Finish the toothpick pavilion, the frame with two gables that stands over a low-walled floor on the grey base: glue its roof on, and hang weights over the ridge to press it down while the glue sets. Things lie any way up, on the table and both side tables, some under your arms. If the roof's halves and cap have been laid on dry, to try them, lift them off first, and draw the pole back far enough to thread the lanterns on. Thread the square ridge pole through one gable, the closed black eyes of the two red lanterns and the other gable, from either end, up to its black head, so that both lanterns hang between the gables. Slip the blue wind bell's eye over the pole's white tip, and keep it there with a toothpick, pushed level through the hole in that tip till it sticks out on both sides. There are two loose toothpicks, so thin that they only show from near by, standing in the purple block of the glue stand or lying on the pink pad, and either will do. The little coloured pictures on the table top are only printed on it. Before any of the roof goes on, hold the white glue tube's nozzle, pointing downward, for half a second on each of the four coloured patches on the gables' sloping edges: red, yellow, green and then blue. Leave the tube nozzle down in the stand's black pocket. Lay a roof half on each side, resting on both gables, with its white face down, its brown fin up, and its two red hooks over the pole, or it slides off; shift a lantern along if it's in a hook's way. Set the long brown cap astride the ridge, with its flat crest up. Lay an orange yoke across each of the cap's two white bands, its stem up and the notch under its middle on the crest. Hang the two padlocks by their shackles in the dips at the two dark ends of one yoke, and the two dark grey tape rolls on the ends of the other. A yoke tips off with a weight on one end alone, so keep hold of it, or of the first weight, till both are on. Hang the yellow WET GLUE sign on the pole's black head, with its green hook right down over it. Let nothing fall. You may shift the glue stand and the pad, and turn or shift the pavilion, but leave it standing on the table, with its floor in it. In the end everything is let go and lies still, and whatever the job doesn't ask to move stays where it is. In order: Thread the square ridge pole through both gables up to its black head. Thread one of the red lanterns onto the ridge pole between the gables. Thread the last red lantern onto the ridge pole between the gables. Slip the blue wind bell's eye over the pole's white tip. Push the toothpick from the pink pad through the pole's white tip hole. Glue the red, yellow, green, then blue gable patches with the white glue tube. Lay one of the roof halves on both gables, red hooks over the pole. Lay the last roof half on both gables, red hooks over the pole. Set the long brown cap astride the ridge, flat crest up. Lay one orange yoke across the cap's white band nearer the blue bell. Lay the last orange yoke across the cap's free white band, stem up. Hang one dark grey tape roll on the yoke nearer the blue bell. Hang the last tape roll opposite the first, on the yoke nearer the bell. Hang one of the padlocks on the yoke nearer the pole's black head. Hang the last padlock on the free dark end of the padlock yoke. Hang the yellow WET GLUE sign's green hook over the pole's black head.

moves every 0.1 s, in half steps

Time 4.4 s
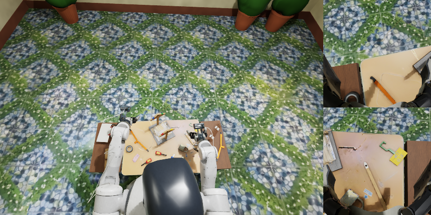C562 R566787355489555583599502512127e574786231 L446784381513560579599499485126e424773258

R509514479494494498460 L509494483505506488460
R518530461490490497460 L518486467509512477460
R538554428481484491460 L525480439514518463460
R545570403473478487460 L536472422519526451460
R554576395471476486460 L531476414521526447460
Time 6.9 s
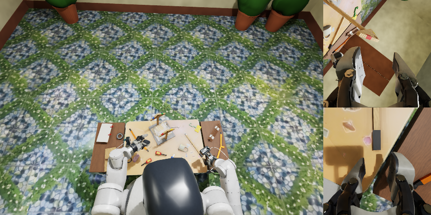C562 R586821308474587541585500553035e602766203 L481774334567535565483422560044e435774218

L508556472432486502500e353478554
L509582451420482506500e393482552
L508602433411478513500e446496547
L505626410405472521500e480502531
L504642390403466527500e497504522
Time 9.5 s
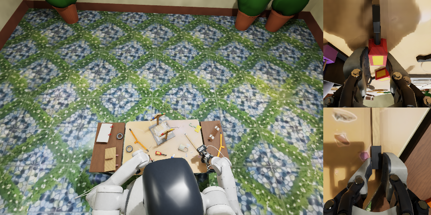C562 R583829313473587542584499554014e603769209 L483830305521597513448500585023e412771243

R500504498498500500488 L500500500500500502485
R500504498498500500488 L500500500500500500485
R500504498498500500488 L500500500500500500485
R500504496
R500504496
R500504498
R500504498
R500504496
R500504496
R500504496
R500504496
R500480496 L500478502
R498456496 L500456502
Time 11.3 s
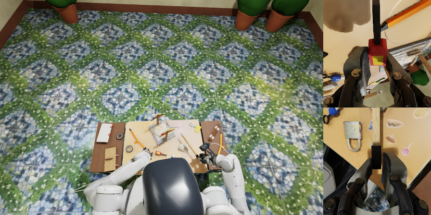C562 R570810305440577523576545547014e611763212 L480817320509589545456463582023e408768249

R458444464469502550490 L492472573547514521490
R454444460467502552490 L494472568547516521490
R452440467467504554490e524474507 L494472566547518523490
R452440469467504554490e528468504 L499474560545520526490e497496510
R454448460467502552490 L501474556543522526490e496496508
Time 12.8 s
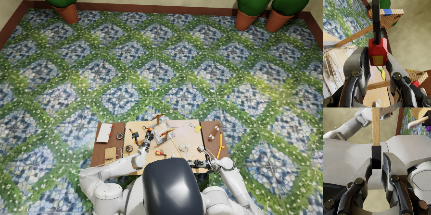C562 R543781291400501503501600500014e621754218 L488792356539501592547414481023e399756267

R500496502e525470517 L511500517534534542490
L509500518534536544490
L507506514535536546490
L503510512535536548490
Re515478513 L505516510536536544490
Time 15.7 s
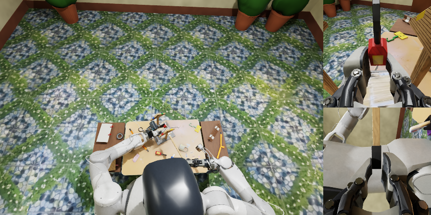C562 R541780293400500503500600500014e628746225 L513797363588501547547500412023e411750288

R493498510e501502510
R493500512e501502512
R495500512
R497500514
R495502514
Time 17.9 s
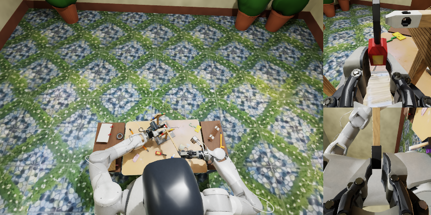C562 R533780306400499503499600499014e621758233 L514797362589501546546499411023e411750288

R489500525 L502506492
R489498523 L502506494
R489500521 L500504494
R491500519 L500504494
R495500512e501498514 L500504496
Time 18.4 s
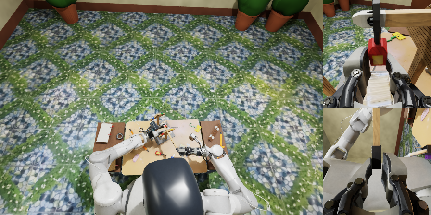C562 R530780312400499503499600499014e618762238 L514797361589501547547499411023e411750288

R498500504e505494510 L500504496
L500504496
L500504496
L500506496
L500506496
L500504496
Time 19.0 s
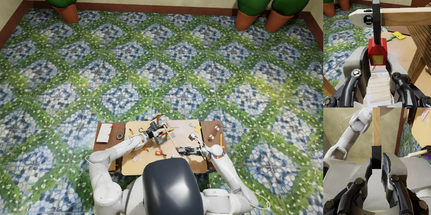C562 R530780312400499503499600500014e619761239 L514797361589501546546499411023e411750288

hold
hold
hold
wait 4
L500500500500500500516
L500500500500500500516
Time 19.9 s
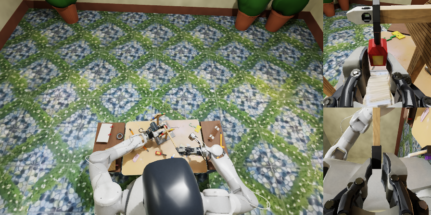C562 R530780312400499503499600500014e619761239 L514798361589501546546499411029e411750288

L500500500500500500512
hold
hold
hold
hold
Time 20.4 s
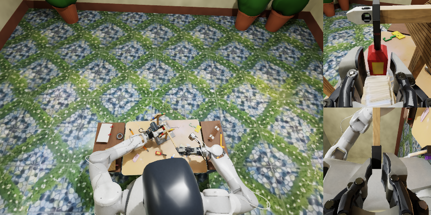C562 R530780312400499503499600500014e619761239 L514798361589501546546499411036e411750288

L481500491
L463500480
L443510475500500500507
L434516473500500500507
L437536475498502508505
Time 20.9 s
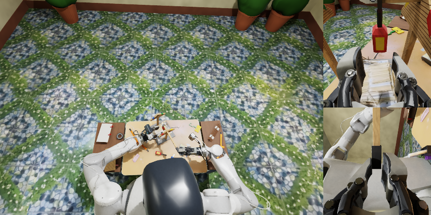C562 R530780312400499503499600500014e619761239 L502800356589501546546500411042e403748284

L443548479499506512500
L456540462496518528500
L459534448494528546500
L471510441497534548500
L481504439497534548500e460444496
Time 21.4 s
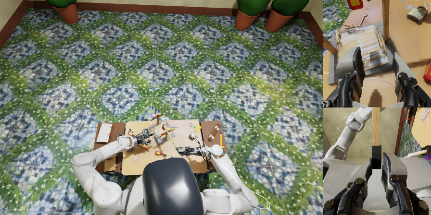C562 R530780312400499503499600500014e619761239 L492810343591534526525508403043e394738283

L485502437497534548500e468450498
L487498439497532548500
L489498441497534548500
L491500436495534548500
L495506440497534548500
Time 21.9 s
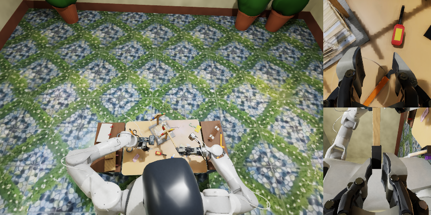C562 R530780312400499503499600500014e619761239 L487813327569572498492506401043e391728285

L501510438497534548500
L523524451498526534500
L540536468499518520500
L535536484499508510500
L526528497
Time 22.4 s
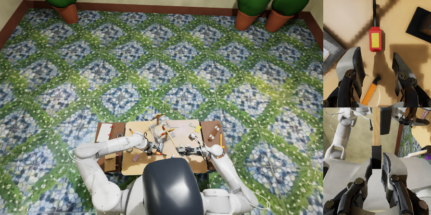C562 R530780312400499503499600500014e619761239 L493820318550586487474501403043e399728294

L510516501
L502506500
hold
hold
L506512500
L514524501
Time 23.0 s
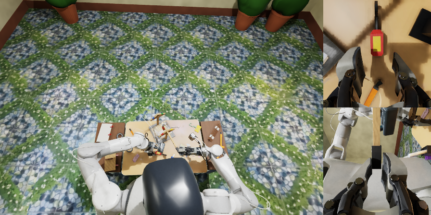C562 R530780312400499503499600500014e619761239 L495822318550586487475501403043e402730294

L520534497498498500500
L520538497
L516532497500496502500
L512524499
L506512500500500500464
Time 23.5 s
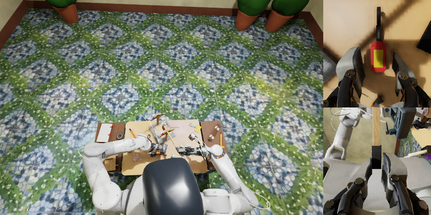C562 R530780312400499503499600500014e619761239 L499829317550586488477500403043e406734296

L502506500500500500464
L500502500500500500475
L500502500500500500485
L500502500500500500485
L500500500500500500485
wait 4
L500478500
L500454500
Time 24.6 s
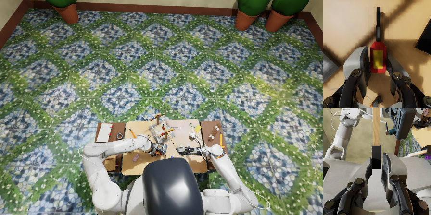C562 R530780312400499503499600500014e619761239 L499828317549586488477500403023e404733294

L487416515497492480490
L473394527496486462490
L448386543495476452490
L446380545495474444490
L447396555497470444490
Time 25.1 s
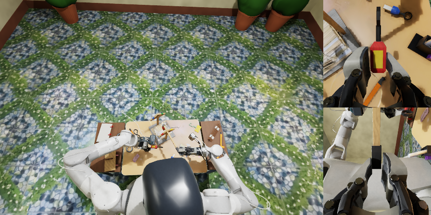C562 R530780312400499503499600500014e619761239 L491800325580559495493501400023e389726283

L457410560497468444490e459502440
L474438576501464446490e484524463
L487462589505460450490
L507500600508456456490
L526522611508452458490
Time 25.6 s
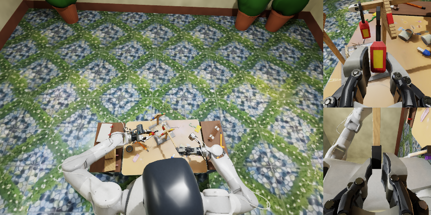C562 R530780312400499503499600500014e619761239 L488788347594516529529501404023e388733277

L544530602506458466490
L551528593506466472490
L545512562505482484490
L536506532500494496490e536530508
L517498517e514514501
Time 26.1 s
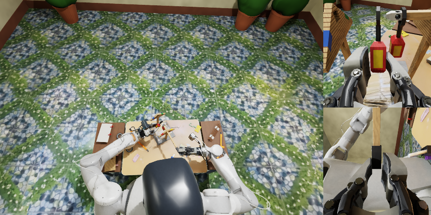C562 R530780312400499503499600500014e619762239 L499793363588500547547498412023e401747282

L504494508
hold
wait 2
R498500506498500502490 L500498502
R497500510500500504490 L500500500502500496490
R491500517 L502500498
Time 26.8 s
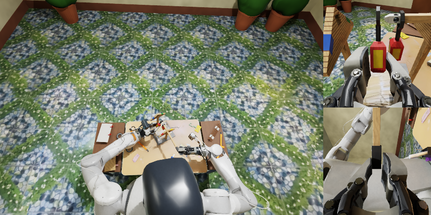C562 R530780314400498504498600499014e617763240 L499792363588499547547498412023e402748282

R489500523 L502502496
R484500531 L504500494
R480500537 L506500494
R476498545 L504500494
R473498552e475514551 L504500492
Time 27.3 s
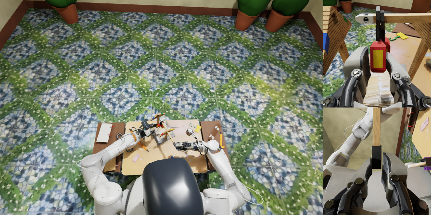C562 R526780321400498504498600499014e613767246 L499792362588498547547498412023e402749282

R476498543e481508547 L506500492
R482500535 L506502492
R484500531 L504500492
R484500531 L504500492
R480500537 L504502492
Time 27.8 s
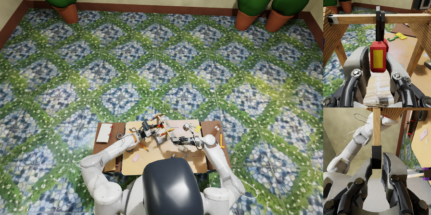C562 R520780331400498504498600500014e607769255 L500792361588498547547498412023e402749281

R476500543 L506502492
R476498543 L504502494
R478498539 L502502496
R484500529
R489502521e493492526
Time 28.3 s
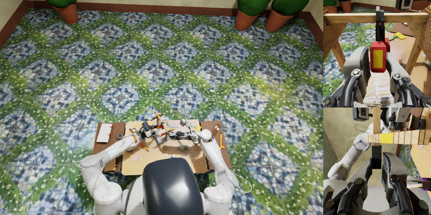C562 R516780340400497504497600500014e601770264 L501792360588498547547498412023e402749281

R495502510e503490518 L496500508
L491500517
L491502521
L495502516
L499500510
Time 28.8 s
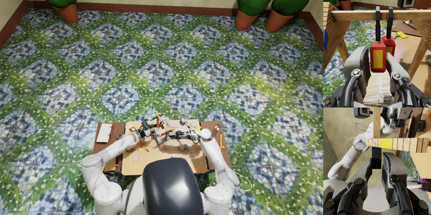C562 R515781341400497503497600500014e602769265 L499793362588498547547498412023e403749282

L498498506
hold
hold
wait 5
R500500500498500500518 L500500500500500498516
R500500500498500500518 L500500500500500498516
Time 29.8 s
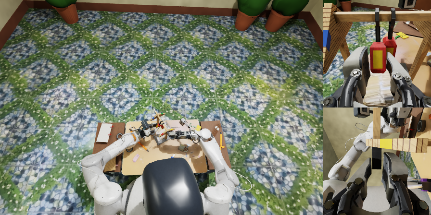C562 R515781341400497503497600499022e602769265 L499793363588498547547498412029e403749282

R500500500500500500514 L500500500500500500512
hold
hold
hold
hold
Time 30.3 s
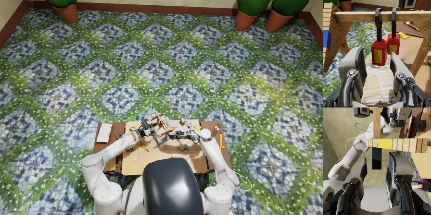C562 R515781341400497503497600499030e602769265 L499793363588498547547498412036e402749282

R520500499 L481502489
R542500498 L463502480
R556506491494504496513 L452496469504506504489
R555512481488508493513 L456488460510514505489
R529526452471518486508 L476472463523528513493
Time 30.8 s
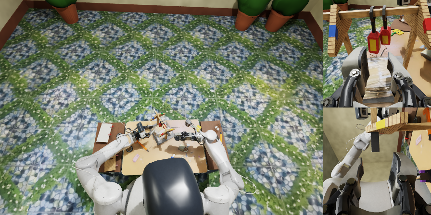C562 R525782339400502509501600492042e609766259 L491791356592498539539505408027e397745280

R504536432459526480500 L496458466533538518500
R487544409453524479500 L507446474537542518500
R485542407453526479500 L507448474537542520500
R485542409455526474500 L507450476539542520500
R483544407454524470500 L507448476539542518500
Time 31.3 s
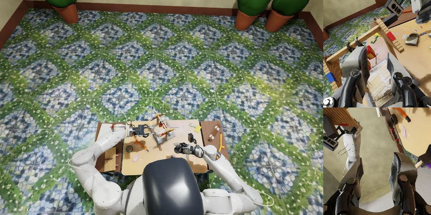C562 R524793321409531529513586451042e622757239 L492779347600508502499540408027e395734286

R483544413458518464500 L509448475537542520500
R483546417464514458500 L511446473537542520500
R484542433473506449500 L512444471539544518500e512458529
R483538441479498447500 L512446469539544518500e516458529
R480528461489490447500 L513444473537544518500
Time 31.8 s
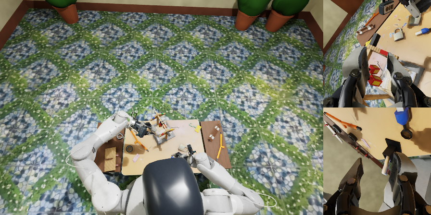C562 R523807304437575522541556428042e622756239 L494767339591531471458564435027e397723294

R480526471495482446500 L513442473537544518500
R483524481499476446500 L511452475535540516500
R495534486501474440500 L509458475531536516500
R499538488502470434500e440456684 L507472482521524511500
R500536492502468434500e413464669 L507478488512516505500
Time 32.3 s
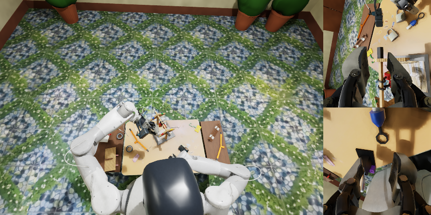C562 R520815298477597511573524437042e612754272 L496757334575550457435569468027e402712299

R500530498503472444500 L502494494506508504500
R496526498504478454500
R496518498502484468500e428462578
R496512500501490480500e449454559
R504506506501496490500
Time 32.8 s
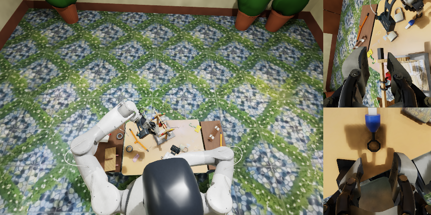C562 R520820297506599511586500448042e594747294 L496756334573552456434569471027e402711300

hold
hold
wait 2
R498514504
R497526510
R498538506e488494509
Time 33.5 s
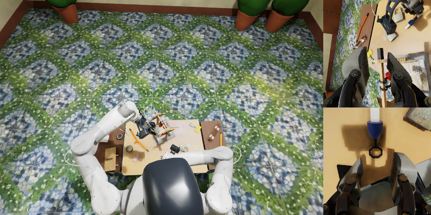C562 R519824299506599511586500449042e593747294 L496757334573552456433569471027e402711300

R498542502e487488513
R504534506
R504526504
R500514498500502500467e492490508
R500508494498502500467e493486510
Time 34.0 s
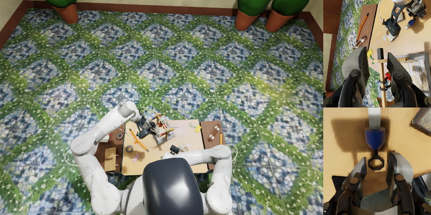C562 R520830299507599511585500448028e592745296 L496757334573552456433569471027e402711300

R500500500500498498478
R500500500500498500486
R498500500500500500486
R500500498500500500486
hold
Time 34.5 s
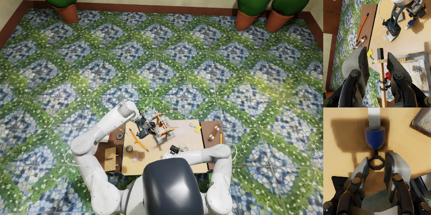C562 R520830300507599511585500448024e591744297 L496757334573552456433569471027e402711300

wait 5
R498474500
R498450500500500502490
R484438501504496528490
R474442495503492550490e586458467
R473450479499492560490e603462444
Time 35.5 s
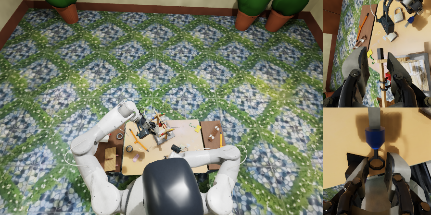C562 R515819298482598512585521452024e603738292 L496757334573552456433569471027e402711300

R471450484501488562490
R477444483499482560490
R479434489501478560490
R491410513509466550490 Le500486502
R501392526516454539490 Le502484502
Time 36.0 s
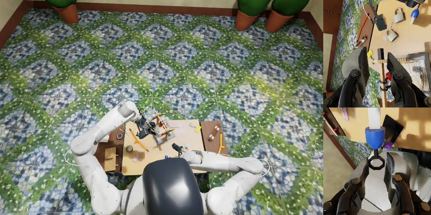C562 R509800296434575502572564474024e623730275 L496757334573552456434569471027e402710300

R511374551523448525490
R521370563527446513490
R518372569531450510490
R517382563528454508490e489468521
R512418545520468503490e489484519 L516512491
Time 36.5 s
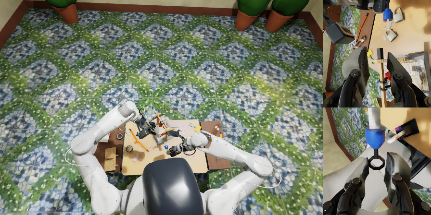C562 R513771307429568484565573520024e624718276 L497757334573552456433569471027e402709300

R504444534514482503490 L531522480
R501474514506490502490 L533524474
R501490510 L527520481
R500498504 L516510491
L506502496
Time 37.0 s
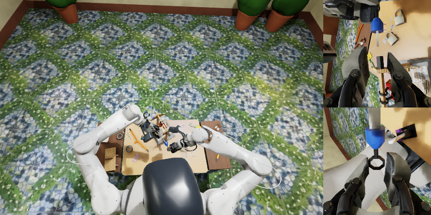C562 R513767310429568482563573527024e623717278 L503762330573553456433569472027e404712301

hold
hold
L514508491496494500500
L527518485494490498500
L531524478492490498500
L527522481492490498500
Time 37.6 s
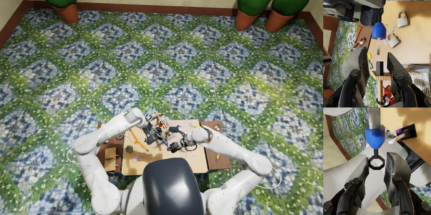C562 R513766310429568482563573527024e623717278 L507764328576551459435568465027e404714301

L515512487496496498473
L504504494498500500473
L500498500500500500485
hold
hold
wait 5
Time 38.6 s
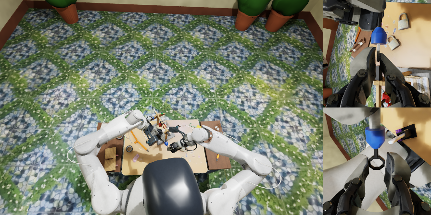C562 R513766310429568482563573527024e623717278 L509766326577550459436568463004e404716300

R500500500500502500520
R500500500500502500520
R500500498500500500515
hold
hold
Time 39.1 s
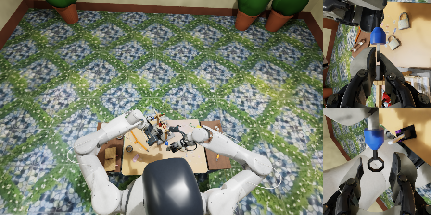C562 R513766311429568483563573527042e623717278 L509766326577550459436568463003e404716300

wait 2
R518484503
R536466508
R539462514
R533466514
R519482509 L491504517494490498497
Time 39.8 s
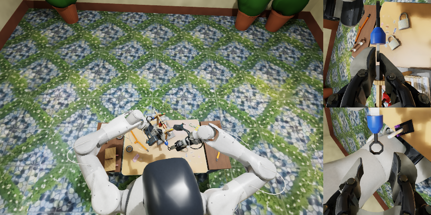C562 R520760311429568482563573527042e625715273 L509766326577550459436568463003e404716300

R506492506 L482506535486480497497
L466512566476464493497
L457514586470454492497
L447520595466450492497
L449518595465450490497
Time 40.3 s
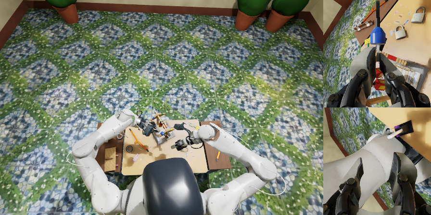C562 R520759312429568483563573527042e626715273 L500768344591535478461557428003e400721296

L449520595465448490497
L449520593466450492497
L449520591466450492497
L449518593468450492497
L447522591468450492497
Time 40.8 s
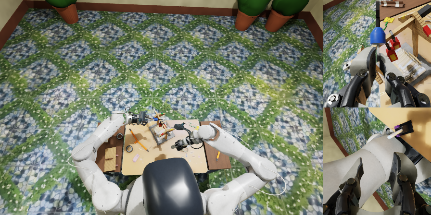C562 R520759312429568483563573527042e626715273 L489771366596525509499535406003e398727293

L447524591465450490497
L449530589465452490497
L451536589468452492497
L462546572474462493497
L469554556480470493497
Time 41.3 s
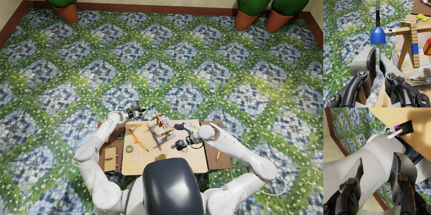C562 R520759312429568483563573527042e626715273 L476780389587525543543504410003e400733292

L487566525488484497497
L500572498496494500497
L511548481
L515524473
L511504481
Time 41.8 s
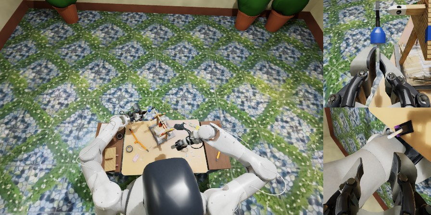C562 R520759312429568483563573527042e626715273 L476791389585526547548501412003e403737292

L504502492
hold
hold
L504500494
L505502490
L509502483
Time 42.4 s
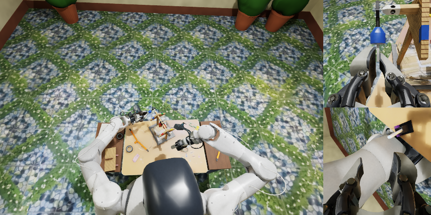C562 R520759312429568483563573527042e626715273 L477791386585526546548501412003e402737291

L511502481
L513500477
L515500475
L513502477
L511502479
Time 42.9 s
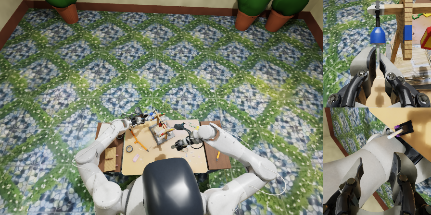C562 R520759312429568483563573527042e626715273 L480791382585526546548501412003e399737288

L505502488
L504502496
hold
hold
L502500500500500500533
